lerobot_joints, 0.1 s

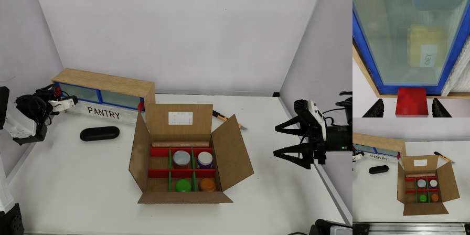R joints -11 56 58 -72 -64 -69, 190 -279 274, 30 85 -42, -94 33 0, 85. L joints 13 126 58 69 12 89, 552 495 138, 100 2 1, 1 -1 -100, 57. Camera -183 -18 678, 74 0 -67, 2 -100 2
{"right_j1.pos": -10.6, "right_j2.pos": 56.0, "right_j3.pos": 57.5, "right_j4.pos": -72.0, "right_j5.pos": -63.6, "right_j6.pos": -68.8, "right_grip.pos": 90, "left_j1.pos": 13.3, "left_j2.pos": 126.4, "left_j3.pos": 57.6, "left_j4.pos": 69.0, "left_j5.pos": 12.3, "left_j6.pos": 89.5, "left_grip.pos": 60}

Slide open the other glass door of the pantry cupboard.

{"right_j1.pos": -10.6, "right_j2.pos": 56.0, "right_j3.pos": 57.5, "right_j4.pos": -72.0, "right_j5.pos": -63.6, "right_j6.pos": -68.8, "right_grip.pos": 91, "left_j1.pos": 12.9, "left_j2.pos": 126.4, "left_j3.pos": 57.7, "left_j4.pos": 68.0, "left_j5.pos": 11.3, "left_j6.pos": 89.8, "left_grip.pos": 61}
